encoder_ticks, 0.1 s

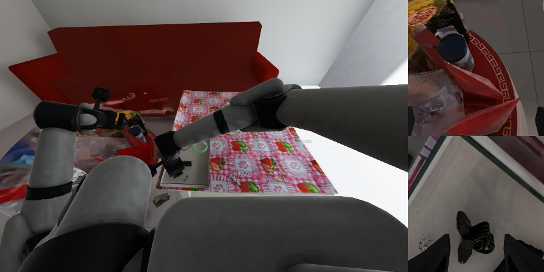R joints -71 -14 -95 -86 17 55 -48, 333 188 38, -1 -1 -100, 83 56 -1, 40. L joints 13 47 51 -140 35 81 -24, 478 440 221, 75 11 -65, -2 -98 -19, 89. Torso joints 284. Base. Camera 64 58 544, 70 0 -72, -1 -100 0
1237,1889,970,1074,2238,2678,1498,40,2192,2586,2628,460,2446,2969,1771,89,284,0,0,2048

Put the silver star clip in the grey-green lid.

1163,1936,985,1005,2237,2620,1454,42,2192,2586,2628,460,2446,2969,1771,89,284,0,0,2048
